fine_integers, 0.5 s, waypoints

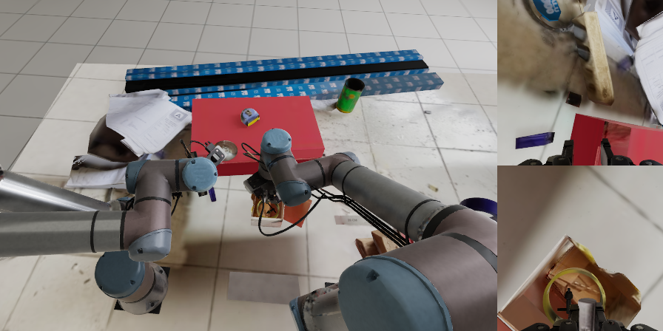R 309 -45 93, 1 1 -100, 76 65 1, 17. L 324 190 183, 52 24 -82, 75 33 57, 28. Camera -153 -9 939, 57 4 -82, 9 -100 2
30882,-4516,9345,13121,28466,196,1657,32437,18957,18301,14871,22790,7253,2812

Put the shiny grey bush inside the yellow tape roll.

30564,-4246,4696,13167,28533,98,3158,32484,18962,18376,14867,22802,7247,2814
